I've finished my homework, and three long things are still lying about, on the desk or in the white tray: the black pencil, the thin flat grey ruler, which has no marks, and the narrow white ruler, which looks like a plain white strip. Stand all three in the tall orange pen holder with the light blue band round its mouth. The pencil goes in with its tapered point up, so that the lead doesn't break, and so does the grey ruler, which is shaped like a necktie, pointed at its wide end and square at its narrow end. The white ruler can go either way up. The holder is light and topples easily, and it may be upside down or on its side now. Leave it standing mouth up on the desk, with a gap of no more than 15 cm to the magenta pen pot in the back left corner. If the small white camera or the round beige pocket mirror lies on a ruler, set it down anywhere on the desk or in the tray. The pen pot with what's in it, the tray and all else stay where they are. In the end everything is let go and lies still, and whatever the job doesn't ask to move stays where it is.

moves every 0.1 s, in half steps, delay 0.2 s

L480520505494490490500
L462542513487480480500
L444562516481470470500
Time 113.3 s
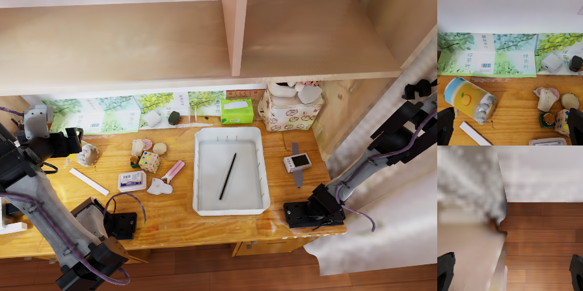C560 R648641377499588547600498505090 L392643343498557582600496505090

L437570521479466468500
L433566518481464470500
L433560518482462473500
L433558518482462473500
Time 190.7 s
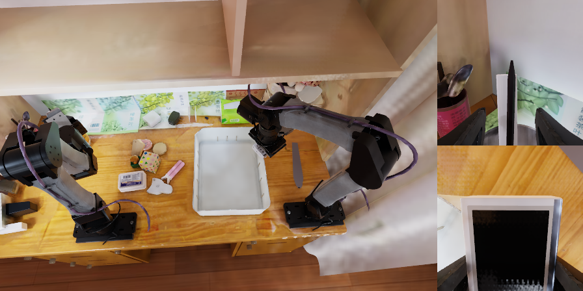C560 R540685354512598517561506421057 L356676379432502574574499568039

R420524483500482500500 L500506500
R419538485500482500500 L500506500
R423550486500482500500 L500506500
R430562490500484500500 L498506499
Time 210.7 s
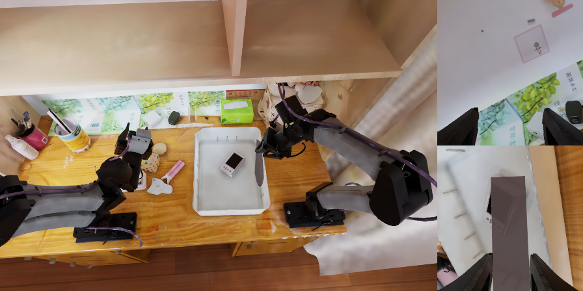C560 R533685348446584506580554474028 L437661359505494600587550499054

R420450490495498536500 L563454448516528496505
R421454488493498535500 L564452444514528495505
R423458486491498535500 L564452444512528493500
R426460483489498534500 L560450443512528493500
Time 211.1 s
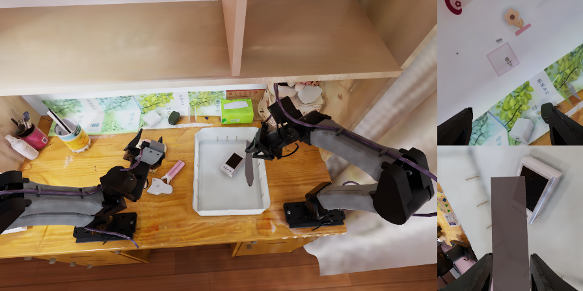C560 R525682346437578503574561473028 L448662352520494598581558487061

R426460481487498534500 L561448441510528492500
R428458481488496532500 L563448442510528492500
R427456479488496532500 L562450438510528492508
R429456479489496534500 L560456435508528494508
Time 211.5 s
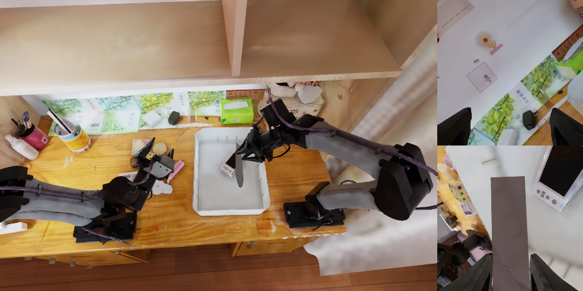C560 R516680343429571498568567469028 L459661342537495593572564475062

R429456478489494534500 L559454433508528492505
R432454476487494534500 L555450432507528489500
R430450476487494534500 L555452430506528491500
R432448476489494534500 L552450429504528491500
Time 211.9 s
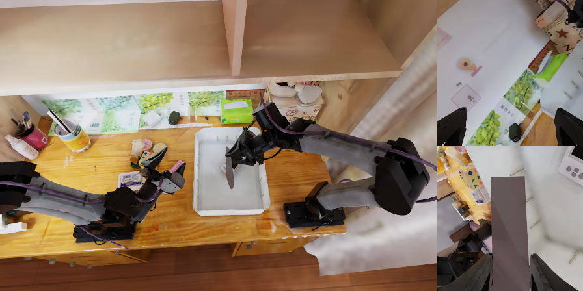C560 R507678338422562491561571464028 L470661330553496585559573466070

R434446475489492534500 L551454431506528491500
R440446476490492532500 L546458435506526493500
R446448478490492530500 L540462442504524493500
R454450480491492529500 L534456449501522488500
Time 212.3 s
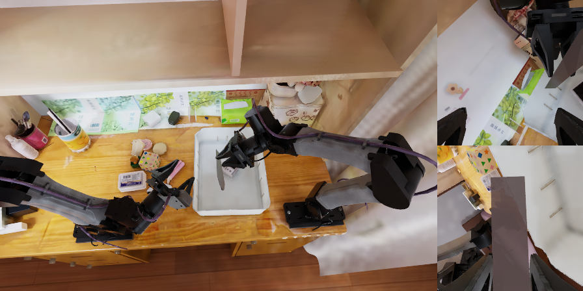C560 R500676335417555486555573460028 L477660320564497577550577461070

R465456485494494523500 L526456465500516485500
R467456485496494524500 L523458469500516485500
R467456483496492524500 L520460470502516486500
R468458481496492524500 L521458466500518485500
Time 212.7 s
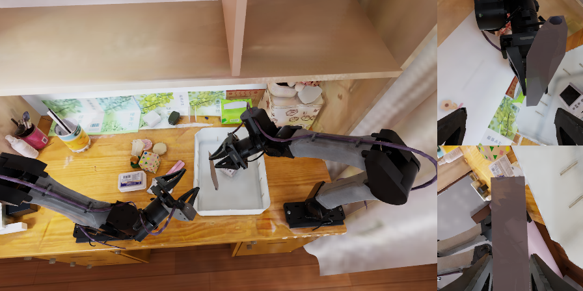C560 R495673333414548483550574456028 L481660314570499571542581460070

R470458482496492522500 L523456469500518485500
R472458482497492520500 L520454470498516483500
R473458483499492520500 L520454470498516483500
R473458483499492520500 L520454470498518483500
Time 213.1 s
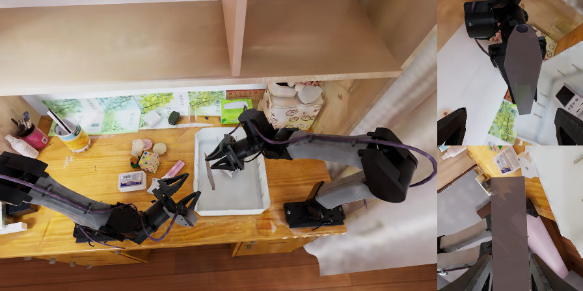C560 R492672331412543480547575454028 L482661311573500568536584461070

R475458485499492520500 L520454472496516483500
R481462487500492516500 L516452477495514480500
R486466490502494515500 L513450481493512478500
R488468491502494515500 L510450486494510476500
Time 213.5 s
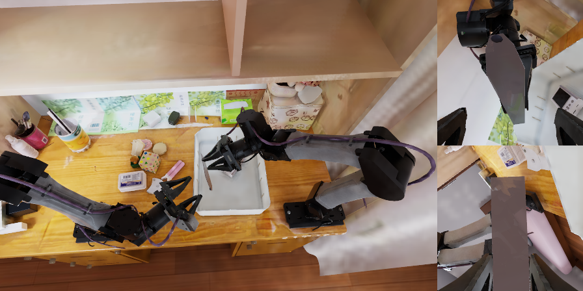C560 R489671330411540479545575452028 L484661309576501565532587461070

R488468491502494515500 L509450488492508475500
R488470489503494513500 L509450488492508475500
R490470489503492513500 L509450488492508475500
R490470489505492512500 L509450488492508473500
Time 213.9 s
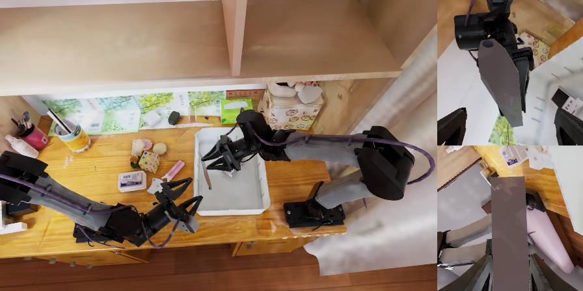C560 R489670330410539479544575451028 L484661308577501564530587462070

R490470491505494512500 L509450488491508473500
R490470491505494512500 L509448488491508473500
R490470491505494512500 L507448487491508473500
R492470492505494512500 L507448487491508473500
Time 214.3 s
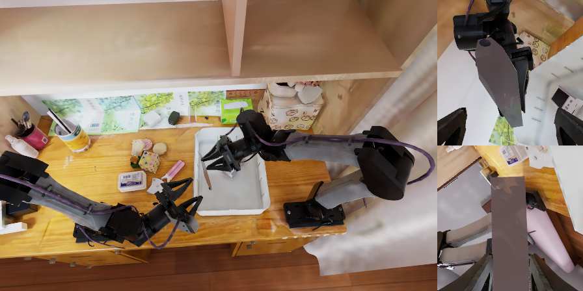C560 R489670330410538478544575451028 L484662308577501564530588462070

R491470494505494512500 L507448487491508473500
R491472494505494512500 L507448489491508473500
R491470494505494512500 L507448489491508473500
R491470494505494512500 L506448491491506473500
R491470494505494512500 L506450491490506475500
R491470494505494512500 L506450491490506475500
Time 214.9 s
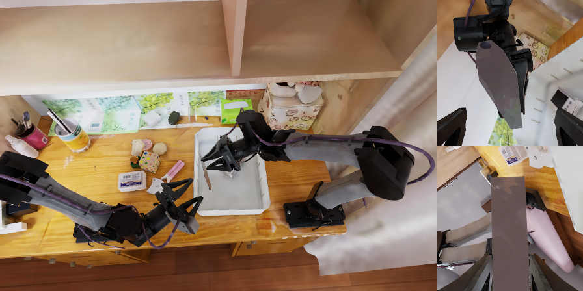C560 R489670330410538478544575451028 L485661308577501563530587462070

R491470494505494512500 L504452493490506475500
R491472494505494512500 L504456493492506475500
R491474494505496512500 L504456493491506477500
R493478496504496509500 L504456493491506477500
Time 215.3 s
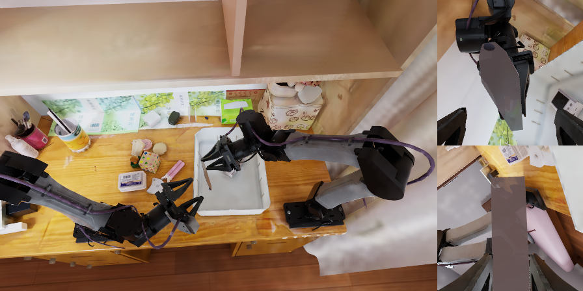C560 R488670330410538477544576452028 L485660308578501563531587461070

R494482498502498507500 L504458493491506477500
R496484499 L504458493491504477500
R498486499 L504460493491504477500
R498486499 L503460495491504477500
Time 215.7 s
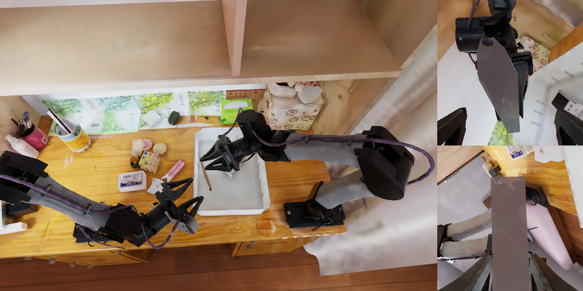C560 R488668329410536476543577453028 L485660307578500563531587461070

R498486499 L503460495491504477500
R498486499 L503460495491504479500
R498486499 L503460495491504479500
R498486499 L510462503491504479500
R498488501 L514462508491504477500
R498488501 L518462509490506477500
R498490501 L517464505490506477500
R498492501 L518460503490506477506
R498492501 L518462503490506477506
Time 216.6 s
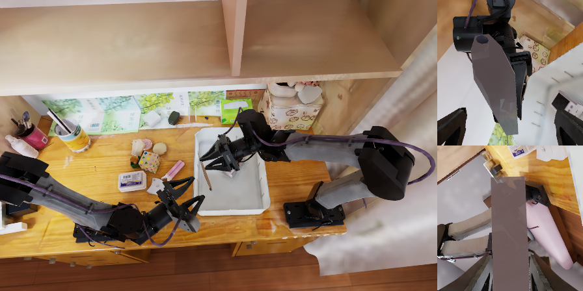C560 R488668329409535476542578454028 L486660309578500563531587461070

R498492501 L518462509490506477500
R498492501 L518464509490506477500
R498492501 L515462504491506477500
R498492501 L513460497491506477500
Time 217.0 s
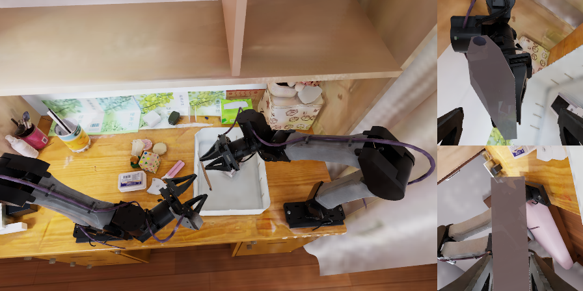C560 R488668329409535476542578453028 L488661310578501562531586460075

R498492501 L509460496491506477500
R498494499 L509458498492504475500
L507460498491504477500
L507458498491504477500
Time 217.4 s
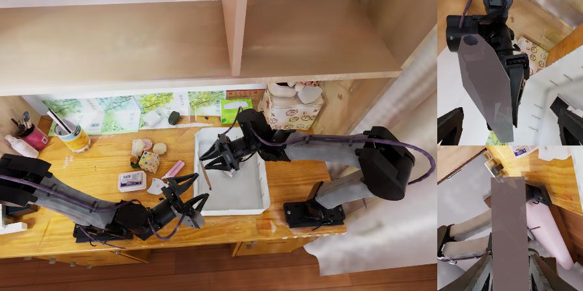C560 R487667329409534476541578454028 L489661310579501561531586459075

L507458498492502475500
L506458500493502478500
L504458499493502478500
L504456499494502476500
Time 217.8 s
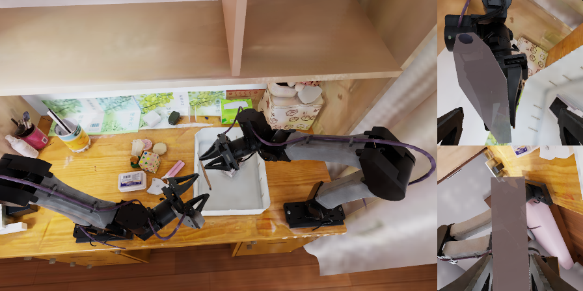C560 R487666329409534476541579454028 L489661310579501561530586459075

L504456499494502476500
L504456499492502475500
L504456499493502478500
L504458499493502478500
